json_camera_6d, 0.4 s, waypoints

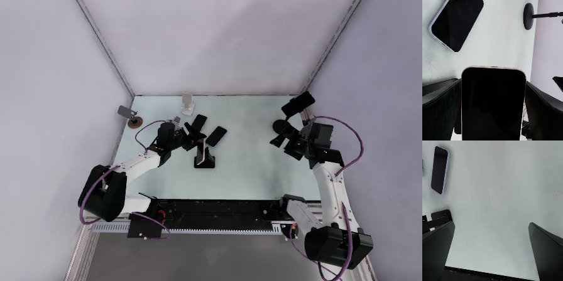R 309 25 761, -21 -25 95, 83 47 30, 86. L -54 -6 835, 67 -33 67, 50 -46 -73, 72. Camera 856, -2 -51 -86
{"right": {"position": [0.309, 0.025, 0.761], "rotation": [0.516, -0.850, -0.109, 0.832, 0.466, 0.302], "gripper": 0.086}, "left": {"position": [-0.054, -0.006, 0.835], "rotation": [-0.549, -0.824, 0.140, 0.505, -0.461, -0.730], "gripper": 0.072}}

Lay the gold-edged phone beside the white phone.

{"right": {"position": [0.309, 0.025, 0.761], "rotation": [0.516, -0.850, -0.110, 0.832, 0.466, 0.303], "gripper": 0.086}, "left": {"position": [-0.017, -0.063, 0.786], "rotation": [-0.413, -0.910, -0.027, 0.678, -0.287, -0.676], "gripper": 0.051}}
